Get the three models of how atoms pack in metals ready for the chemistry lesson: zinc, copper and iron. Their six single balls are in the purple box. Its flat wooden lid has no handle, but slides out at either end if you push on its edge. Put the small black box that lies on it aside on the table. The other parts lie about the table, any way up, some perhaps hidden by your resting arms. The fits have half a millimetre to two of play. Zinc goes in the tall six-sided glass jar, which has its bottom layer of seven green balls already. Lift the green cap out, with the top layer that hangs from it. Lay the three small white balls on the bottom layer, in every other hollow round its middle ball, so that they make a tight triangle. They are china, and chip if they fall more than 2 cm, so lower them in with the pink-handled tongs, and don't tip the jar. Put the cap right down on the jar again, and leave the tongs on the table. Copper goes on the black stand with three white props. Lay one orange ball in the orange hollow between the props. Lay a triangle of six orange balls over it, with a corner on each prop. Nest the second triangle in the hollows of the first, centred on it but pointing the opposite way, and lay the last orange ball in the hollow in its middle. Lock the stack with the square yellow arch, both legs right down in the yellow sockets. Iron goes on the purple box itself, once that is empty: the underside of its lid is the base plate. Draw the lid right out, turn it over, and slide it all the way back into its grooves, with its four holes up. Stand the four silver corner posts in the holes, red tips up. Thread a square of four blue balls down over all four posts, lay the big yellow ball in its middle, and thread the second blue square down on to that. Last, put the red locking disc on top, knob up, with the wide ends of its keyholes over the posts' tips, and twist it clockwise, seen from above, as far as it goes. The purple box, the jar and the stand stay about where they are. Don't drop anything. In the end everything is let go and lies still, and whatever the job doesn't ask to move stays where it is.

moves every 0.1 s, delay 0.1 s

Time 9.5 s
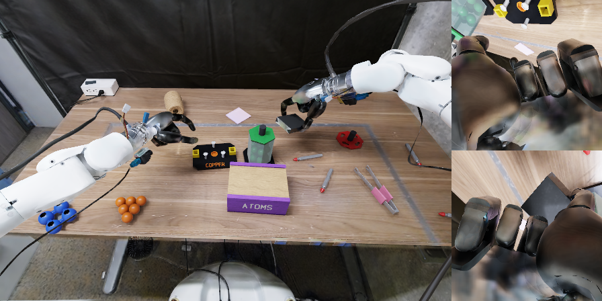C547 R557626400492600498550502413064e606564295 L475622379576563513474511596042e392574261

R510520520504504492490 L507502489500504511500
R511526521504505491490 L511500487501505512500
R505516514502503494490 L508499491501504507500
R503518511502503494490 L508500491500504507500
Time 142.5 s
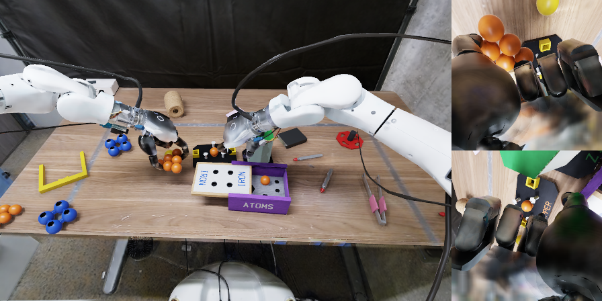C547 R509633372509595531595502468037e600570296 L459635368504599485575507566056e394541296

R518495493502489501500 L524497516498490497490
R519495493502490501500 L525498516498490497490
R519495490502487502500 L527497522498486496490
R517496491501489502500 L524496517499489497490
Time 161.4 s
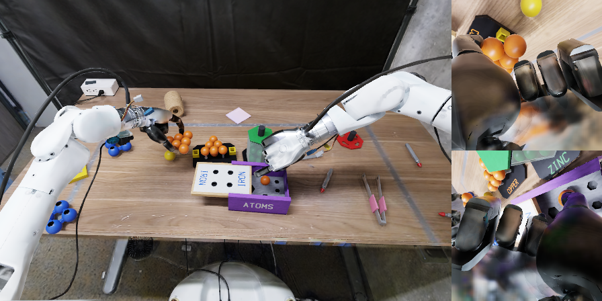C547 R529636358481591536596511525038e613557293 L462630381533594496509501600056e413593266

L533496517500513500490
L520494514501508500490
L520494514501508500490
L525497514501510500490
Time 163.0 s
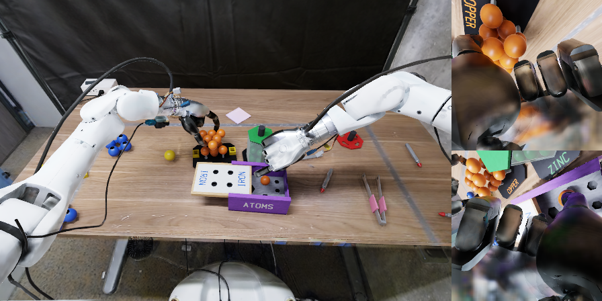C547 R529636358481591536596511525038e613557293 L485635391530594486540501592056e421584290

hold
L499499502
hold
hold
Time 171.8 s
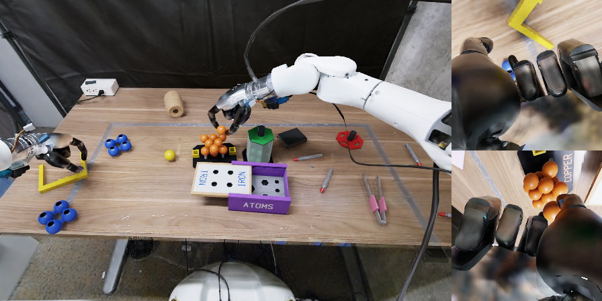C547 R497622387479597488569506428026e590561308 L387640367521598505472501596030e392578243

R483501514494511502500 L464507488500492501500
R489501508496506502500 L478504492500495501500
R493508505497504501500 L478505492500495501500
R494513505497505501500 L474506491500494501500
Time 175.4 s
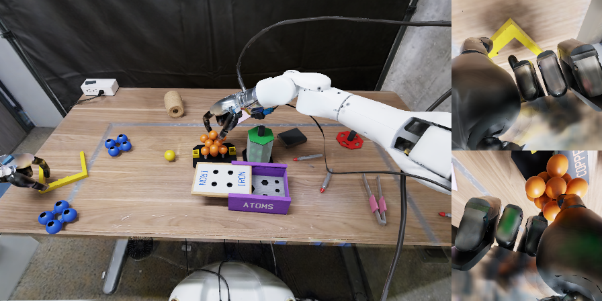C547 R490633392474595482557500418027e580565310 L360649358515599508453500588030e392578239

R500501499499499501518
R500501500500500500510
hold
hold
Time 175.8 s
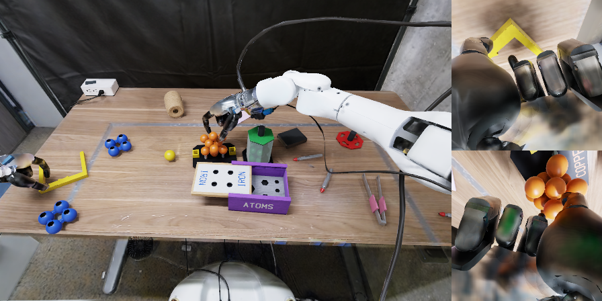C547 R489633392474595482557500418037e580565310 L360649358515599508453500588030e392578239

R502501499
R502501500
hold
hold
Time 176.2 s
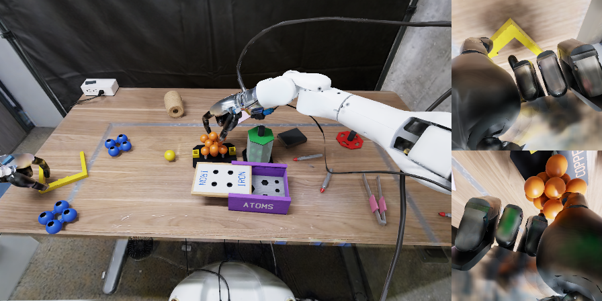C547 R490634392474595482557500418037e580565310 L360649358515599508453500588030e392578240

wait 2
L500506500
L500511500
L500513499
L500510499
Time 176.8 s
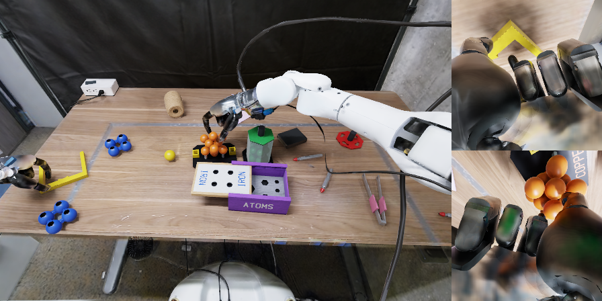C547 R490634392474595482557500418037e580565310 L360652358515599508453500588030e392578240

L500508500
L500508500
L500509500
L500509499
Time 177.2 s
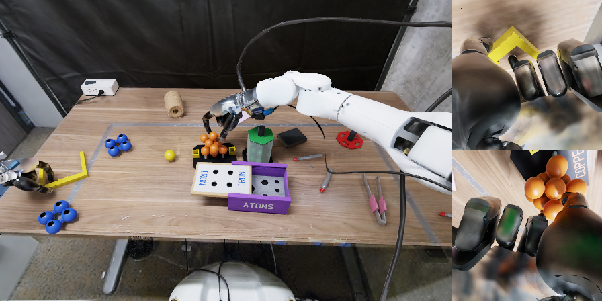C547 R490634392474595482557500418037e580565310 L360655358515599508453500588030e393579241

L500505499
L500502499
L499501499500500500475
L499501499500500500475
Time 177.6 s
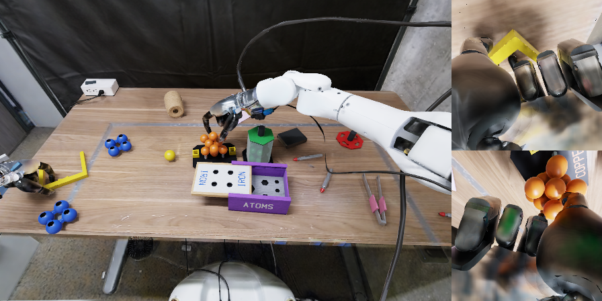C547 R490634392474595482557500418037e580565310 L360656358515598508453500588016e393579242

L500501499500500500493
L500501499500500500493
L500501499500500500493
hold
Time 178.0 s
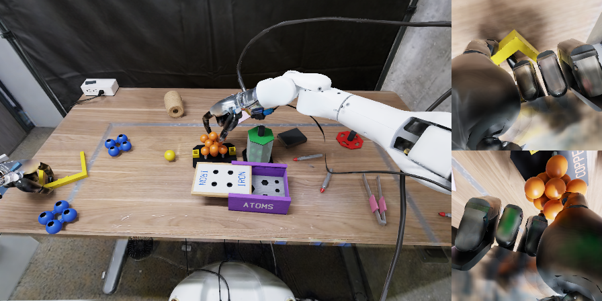C547 R490634392474595482557500418037e582565309 L360656359515598509453499588016e393579241

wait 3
R502491496 L500491499
R505482492 L500481499
R506472486504499502500 L504463500499500497490
R506467481507499504500 L508450500498500495490
R499476476509498505490 L516456500498501495490
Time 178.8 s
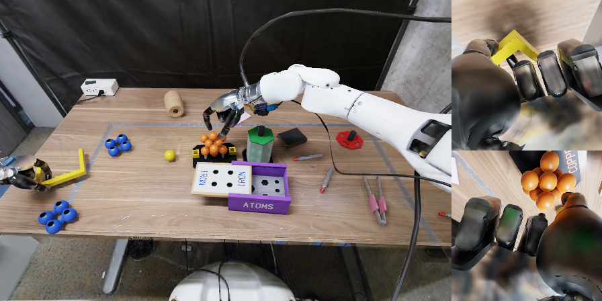C547 R491624387472595486558505418037e589566305 L363645357520598506453505588016e392578239

R492486475511497505490 L525469498498501495490
R489492473511497505500 L531478495497501494490
R493497481506498503500 L521486497498501496490
R493497482506498503500 L522489497498500496490
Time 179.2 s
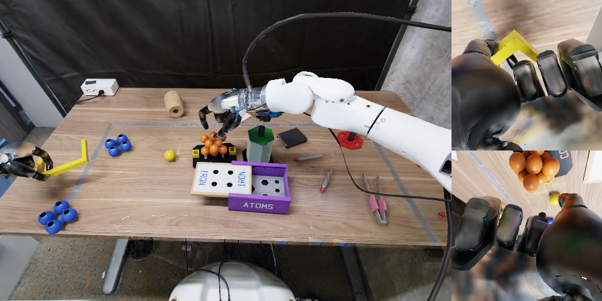C547 R488619379466594498560520422030e598569298 L372636356527596502455511589016e391576235

R491495482509498504500 L529490495497500494490
R488495475510497505500 L537487495497501493490
R492499481506498504500 L523491496498501496490
R492499482506498504500 L524492497499501496490e500498494
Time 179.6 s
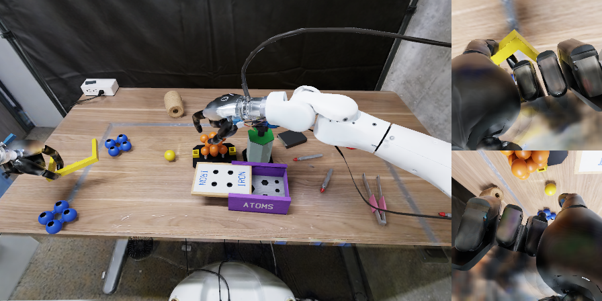C547 R484617372461592508561532428030e601572292 L383633354534594497456518588016e392577233

R491497482509498504500 L530493495497500494490
R488497476510498505500 L538492493496501494490
R492499482506498503500 L526494496498501496490
R491501481506498503500 L526495496499501496490
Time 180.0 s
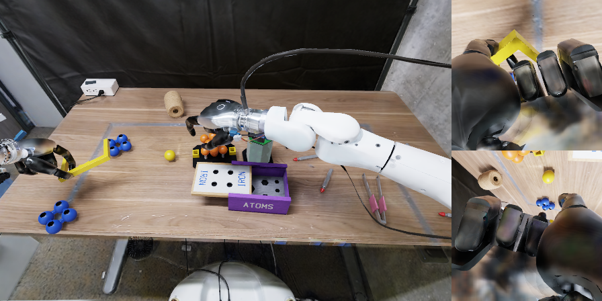C547 R480615366456588518561544434030e604575287 L394630351541591494458524587016e393578232

R489498481509498504500 L531496494497500494490
R486499473510497505500 L540494493496501493490
R491502480506498504500 L527496496498501495490
R491502481505498504500 L526495497499501495490
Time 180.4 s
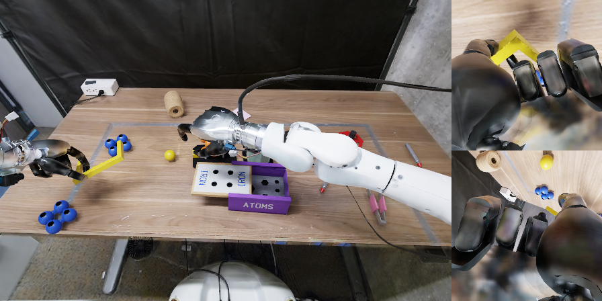C547 R475613359450582528560556443030e605578282 L406629349547588490461531586016e394579231

R489499482509498504500 L531496495497500494490
R485499476510497505500 L540495494497501493490
R490502481505498503500 L527495497498501495490
R489502482505498503500 L527495497498501495490
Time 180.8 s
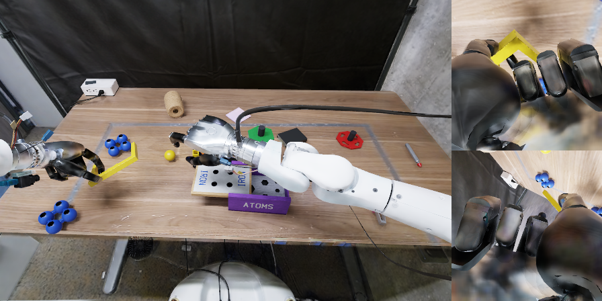C547 R471613352445575536558566452030e604581278 L417628346554583486464538585016e396581231

R486499482509498504500 L532495496498501494490
R484500477509498505500 L538495494498502493490
R488502482505498504500 L526496496498501496490e500500501
R490505490503499503500 L522496497498500496490e499499502
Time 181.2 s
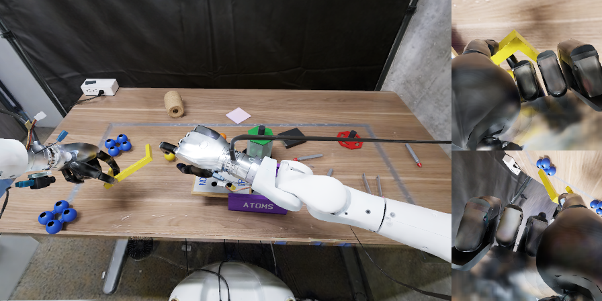C547 R466612346440567543555574462030e602584275 L429628344560578483467544584016e397583231

R491506497504499502500 L520496498499501497490
R491507497503499501500 L519497498499501497490
R492507498502500501500 L516497499499501497490
R494505499 L514496499
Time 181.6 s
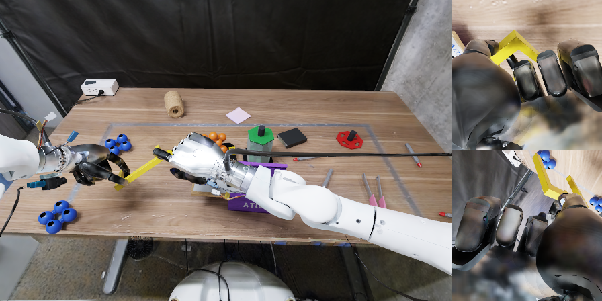C547 R463613345438563546554577467030e600587274 L435627343563575481469547583016e397583231

R495504498501500501500 L511497499499500498490
R496503499 L510497499
R496503499501499501500 L509497500500500498490
R496503499 L510497500
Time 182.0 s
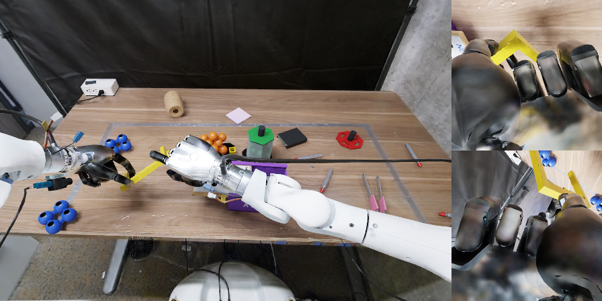C547 R461614344437562547553578468030e598588274 L438627342564574480470548582016e398584232

R496504499502500500500 L509497500500501498490
R497502499 L507497500
L503497501
L502498501
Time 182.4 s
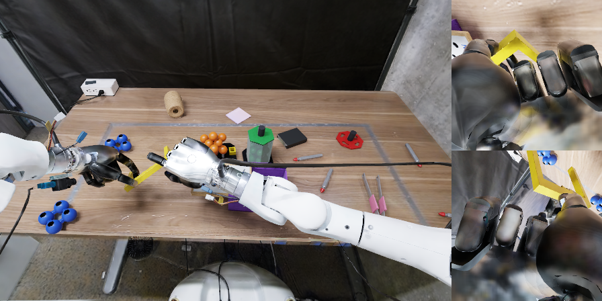C547 R460615344437561548553579470030e596589274 L440627342565573479471549582016e398584232

L502498501
L501498500
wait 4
R495505504
R491510508
R492510508
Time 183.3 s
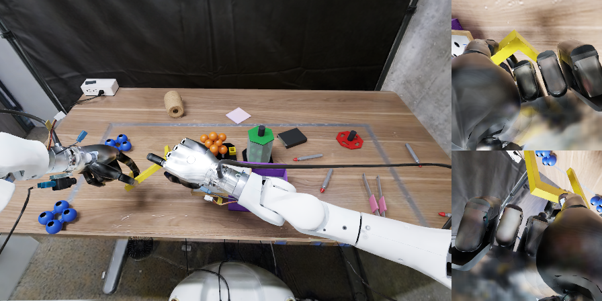C547 R458617345437561548553579469030e595589275 L441626342566573479472549582016e398584232

R493507507
R494505505
R494505504
R495505504
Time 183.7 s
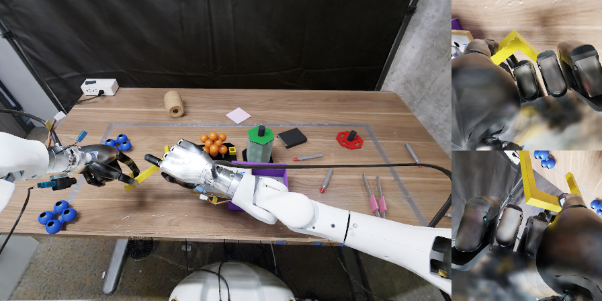C547 R456620347437561548553579469030e591591276 L441626342566573479472549582016e398584232

R495504504
R495504505
R495504505
R497502503
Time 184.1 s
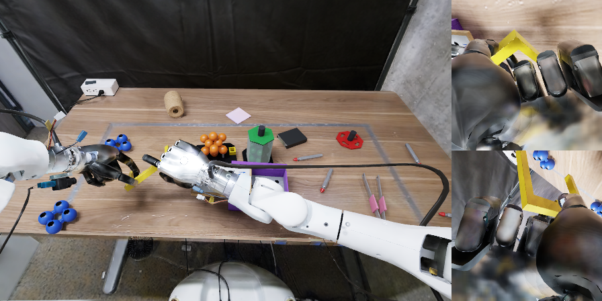C547 R454622349437561548553579469030e589591277 L441626342566573479472549582016e398584232

hold
hold
R499499500500500500471
R499499500500500500471
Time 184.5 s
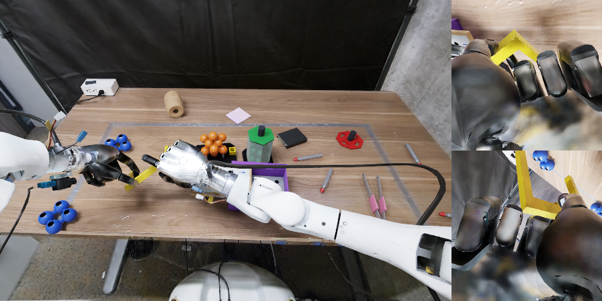C547 R454622349437561548553579469011e588591277 L441626342566573479472549582016e398584232

R500500500500500500491
R500500500500500500491
R500500500500500500491
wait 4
L500500501500500500526
L500500501500500500526
L500500500500500500517
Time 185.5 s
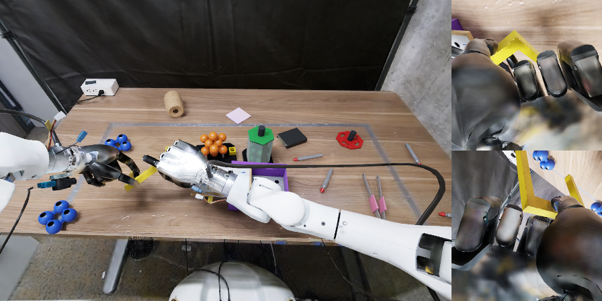C547 R454622349437561548553579469011e588591277 L441626342566573479472549582033e398584232

hold
hold
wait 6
R510489498 L496496502
R520478497 L492491503
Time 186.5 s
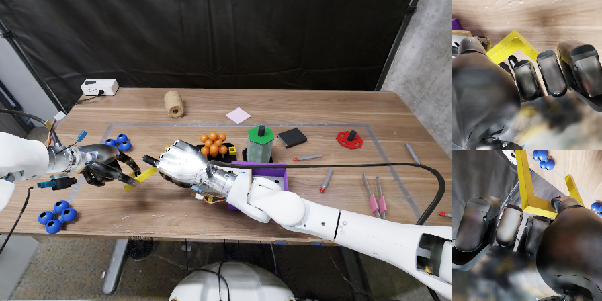C547 R454621349437561547553579469011e590590277 L441626342566572479472549582035e398584232

R526470497 L489488504
R530477497 L487487505501501501500
R535481499 L479489509503501503500
R541484505 L470490513504500505500
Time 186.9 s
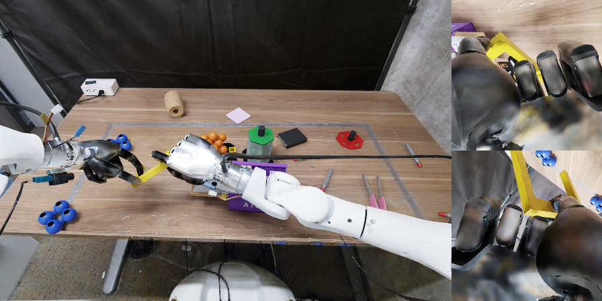C547 R465613343435562544554578469011e600586275 L446618340566569473484549586035e397583234

R532489510 L464497514502496506500
R536491519501504500491 L459502517504496507500
R500500500500500500491 L500500500500500500500
R500500500500500500492 L500500500500500500500
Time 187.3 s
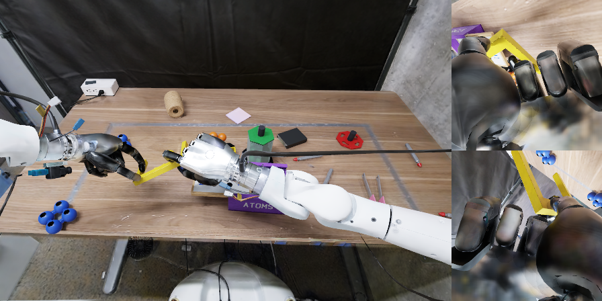C547 R468612342435562544554578470007e605583273 L445617340566570472486548587035e396582235

R503499500500500500495
R501498500500500500495
R500498500500500500495
hold
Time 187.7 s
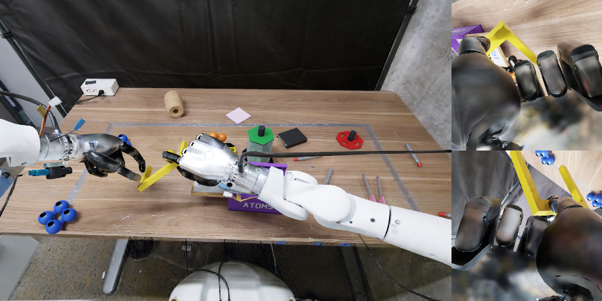C547 R468612342435562544554578469007e605583273 L445617340565570472486548587035e397583234

hold
L506502497503500497500
L510504495506500495500
L512506492506500495500
L507504494503500497500
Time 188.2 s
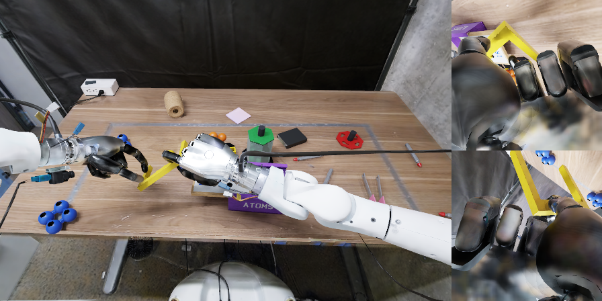C547 R469611343435562544554578469007e605583273 L448618339569568476489542590035e399584230

L505505496
L505505498
L506506498
L507505497
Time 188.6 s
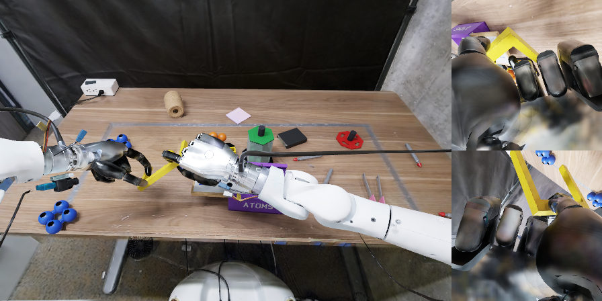C547 R469611343435562544554578469007e605583273 L450619338569568477489542590035e401585228

L507505497
L506504498
L503503499
hold
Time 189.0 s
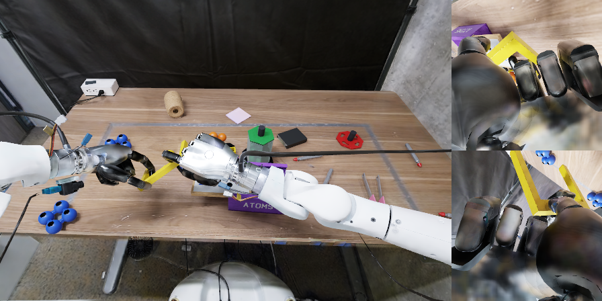C547 R469611343435562544554578469007e605583273 L451621337569568476490542590035e401586227

L501501500500499500469
L501501500500499500469
L501500499500500500490
L500500499500500500493
